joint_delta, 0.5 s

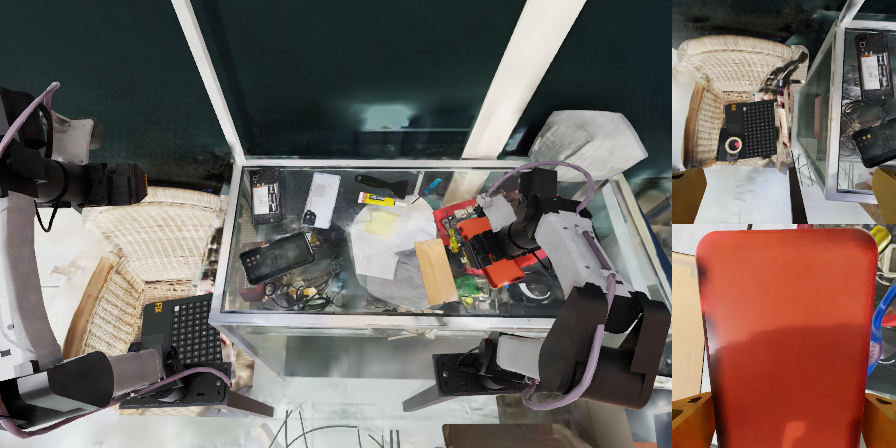R joints -14 76 45 -50 -7 -30, 236 -344 69, 19 8 -98, 31 -95 -2, 75. L joints 13 76 97 -83 7 11, 271 354 307, 47 0 -88, 2 -100 1, 94. Camera -96 -16 865, 46 0 -89, -3 -100 -1

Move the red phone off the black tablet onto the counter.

R706477490518550724490
